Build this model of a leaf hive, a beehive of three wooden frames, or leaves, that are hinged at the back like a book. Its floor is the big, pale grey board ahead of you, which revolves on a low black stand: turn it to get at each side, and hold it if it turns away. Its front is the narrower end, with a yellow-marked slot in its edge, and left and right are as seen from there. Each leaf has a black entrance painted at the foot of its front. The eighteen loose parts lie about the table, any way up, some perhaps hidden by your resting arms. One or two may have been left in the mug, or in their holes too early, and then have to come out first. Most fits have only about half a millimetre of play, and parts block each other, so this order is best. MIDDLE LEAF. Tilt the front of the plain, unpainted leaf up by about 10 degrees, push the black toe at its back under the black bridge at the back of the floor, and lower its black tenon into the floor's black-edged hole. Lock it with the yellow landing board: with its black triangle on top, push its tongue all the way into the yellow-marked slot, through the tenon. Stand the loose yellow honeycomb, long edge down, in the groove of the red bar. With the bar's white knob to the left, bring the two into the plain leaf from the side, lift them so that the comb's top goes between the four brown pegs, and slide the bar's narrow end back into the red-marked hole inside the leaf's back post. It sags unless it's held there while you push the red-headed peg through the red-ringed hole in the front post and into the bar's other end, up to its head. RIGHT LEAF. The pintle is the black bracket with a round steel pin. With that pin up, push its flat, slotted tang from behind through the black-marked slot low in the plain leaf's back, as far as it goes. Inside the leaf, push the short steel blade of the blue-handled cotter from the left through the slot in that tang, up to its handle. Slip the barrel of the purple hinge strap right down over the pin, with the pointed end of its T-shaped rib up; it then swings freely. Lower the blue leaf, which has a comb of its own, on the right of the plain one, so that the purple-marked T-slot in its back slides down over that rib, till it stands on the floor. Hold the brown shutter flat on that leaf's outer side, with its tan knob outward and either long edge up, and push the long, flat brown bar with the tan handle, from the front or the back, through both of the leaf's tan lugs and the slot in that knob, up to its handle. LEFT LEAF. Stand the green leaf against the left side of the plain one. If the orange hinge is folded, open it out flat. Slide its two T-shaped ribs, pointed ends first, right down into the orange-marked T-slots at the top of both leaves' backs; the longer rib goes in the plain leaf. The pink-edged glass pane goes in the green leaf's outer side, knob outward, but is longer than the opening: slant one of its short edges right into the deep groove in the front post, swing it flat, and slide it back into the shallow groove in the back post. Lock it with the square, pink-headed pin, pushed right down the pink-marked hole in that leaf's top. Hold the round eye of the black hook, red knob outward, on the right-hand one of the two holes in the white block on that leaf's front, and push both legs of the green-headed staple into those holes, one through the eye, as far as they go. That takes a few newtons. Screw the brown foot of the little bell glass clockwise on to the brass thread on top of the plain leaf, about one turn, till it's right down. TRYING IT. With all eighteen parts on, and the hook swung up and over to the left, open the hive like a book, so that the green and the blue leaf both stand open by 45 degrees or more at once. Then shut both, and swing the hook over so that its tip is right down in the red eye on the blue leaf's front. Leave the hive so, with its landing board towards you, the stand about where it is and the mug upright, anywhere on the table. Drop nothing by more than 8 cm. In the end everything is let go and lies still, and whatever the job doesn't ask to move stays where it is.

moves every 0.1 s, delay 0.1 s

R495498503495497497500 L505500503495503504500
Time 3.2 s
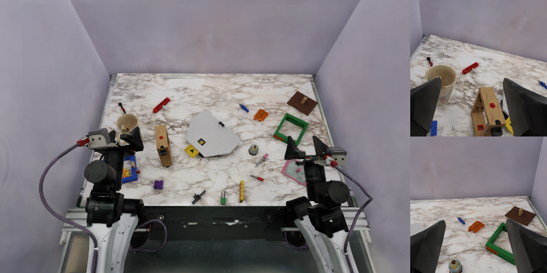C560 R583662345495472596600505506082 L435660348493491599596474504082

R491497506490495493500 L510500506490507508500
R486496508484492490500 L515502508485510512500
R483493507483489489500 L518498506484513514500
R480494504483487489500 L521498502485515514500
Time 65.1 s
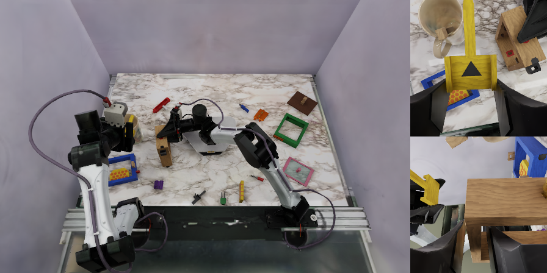C560 R453702363402500480502599488028 L431681350512567574599501483055

hold
hold
hold
R500500500499500500472
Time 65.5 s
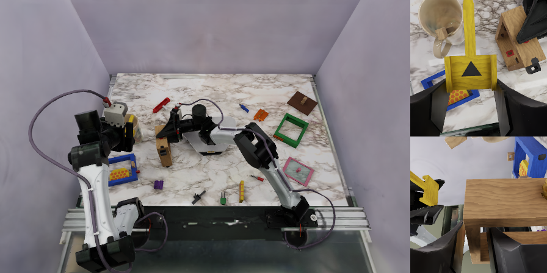C560 R452702363402500480502599488028 L431681350512567574599501483055

R500500500499500500472
R500500500499500500483
R501502499499499500489
R501501499500499500489
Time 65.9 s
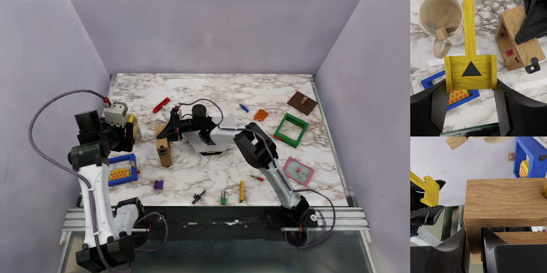C560 R452702364402500481502599488012 L431681350512567574599501483055

R501501499500499500489
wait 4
R501494500
R501488499
R501476499
R501465499
R505458499505500502490
R510451499510501504490
R516448498517501507490
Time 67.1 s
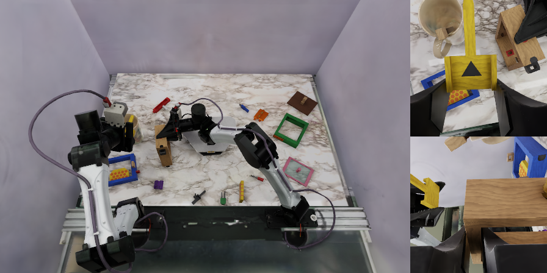C560 R452702364402502480505599487012 L431681350512567574599501483055

R522444498524502511490
R526443496529502513490
R528444498531502514490
R529445499534502516490
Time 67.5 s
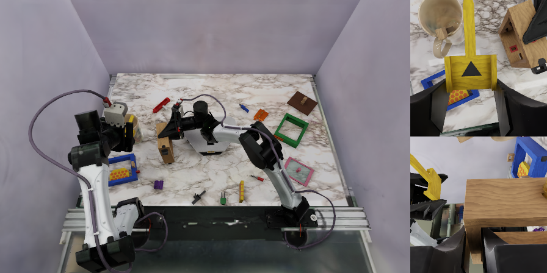C560 R456697363402502482502600503012 L431681350512567574599501483055

R528446498535502516490
R528447495536502516490
R528446494536502516490
R528446494537502517490
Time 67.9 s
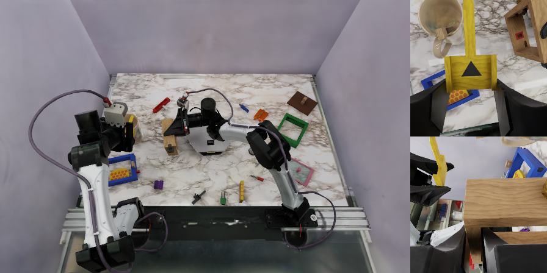C560 R462693364401500483495596526012 L431681350512567574599501483055

R529448495538503517490
R530452496538503516490
R531455497538504515490
R530457497538504514490
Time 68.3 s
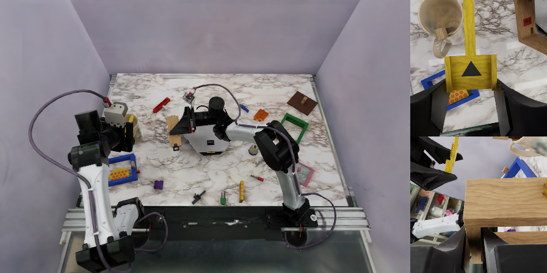C560 R469689364401496485489586549012 L431681350512567574599501483055

R530457496538504514490
R530459496539504514490
R530461496539504514490
R531466497539505513490
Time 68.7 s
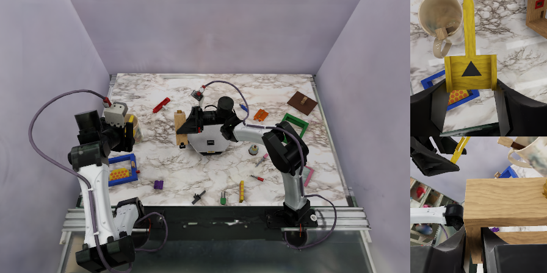C560 R475687364401494486486570570012 L431681350512567574599501483055

R533471498539506512490
R536482500538507510490
R538490501538507508490
R530488501532505507490
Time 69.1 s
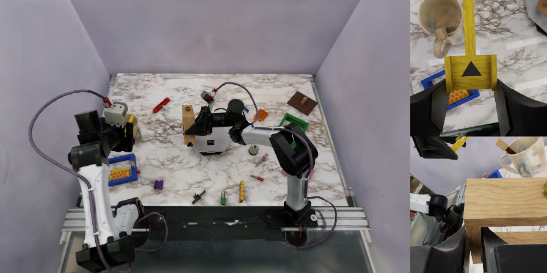C560 R484690364401495489488551585012 L431681350512567574599501483055

R528493501529505506490
R527497500527504505490
R528499499525504504490
R527499500523504503490
